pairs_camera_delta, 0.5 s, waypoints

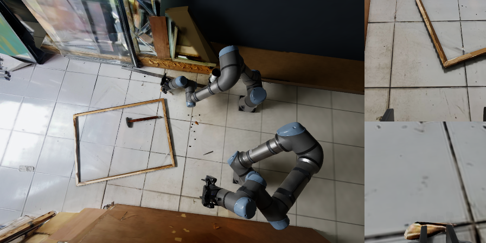R -175 -300 1441, -56 0 83, 28 -94 19, 22. L 107 368 887, -46 11 88, 14 -97 20, 87. Camera 1368, 0 -20 -98

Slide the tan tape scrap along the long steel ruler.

R: position x=-36 y=-11 z=+2 rotation rx=-0.5 ry=+0.3 rz=-2.2 grip=+1
